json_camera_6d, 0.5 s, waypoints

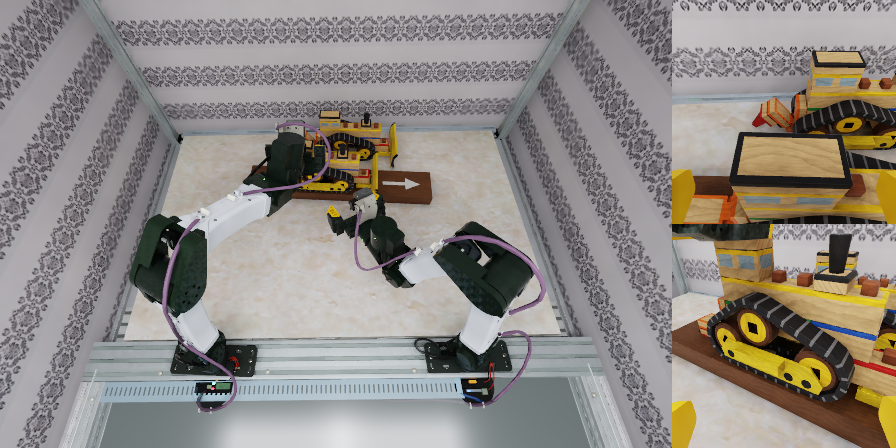R 35 -57 855, -46 -72 53, 89 -41 21, 93. L -98 -199 851, 7 -60 80, 100 4 -6, 92. Camera 848, -1 -49 -87
{"right": {"position": [0.035, -0.057, 0.855], "rotation": [-0.064, -0.566, -0.822, 0.888, -0.409, 0.212], "gripper": 0.093}, "left": {"position": [-0.098, -0.199, 0.851], "rotation": [-0.008, -0.799, -0.601, 0.997, 0.037, -0.062], "gripper": 0.092}}

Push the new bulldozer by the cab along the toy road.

{"right": {"position": [0.036, -0.058, 0.855], "rotation": [-0.065, -0.567, -0.821, 0.887, -0.410, 0.212], "gripper": 0.093}, "left": {"position": [-0.093, -0.207, 0.878], "rotation": [0.023, -0.808, -0.588, 0.996, 0.068, -0.054], "gripper": 0.093}}
